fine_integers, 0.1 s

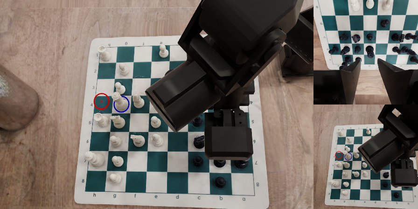R 159 121 90, 0 2 -100, -3 -100 -2, 33. Camera 204 282 575, 12 -34 -93, -99 -1 -13
15852,12070,8952,-31236,445,12,3286

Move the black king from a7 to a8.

14098,15474,9545,-31237,565,120,3282
